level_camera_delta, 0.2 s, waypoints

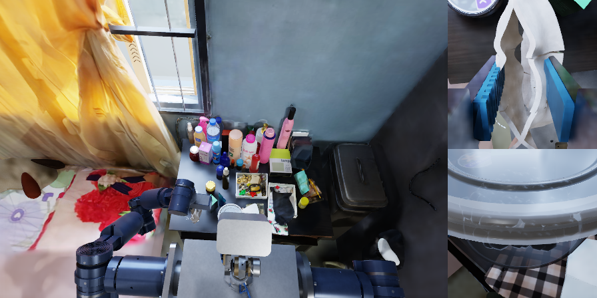R 57 1165 380, -56 40 73, 79 0 61, 91. L -119 1108 427, 2 99 11, 99 0 -15, 24. Camera 1265, 1 83 56, 100 -1 0

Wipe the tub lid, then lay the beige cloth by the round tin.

R551493520500519500460 L504515495500492500476
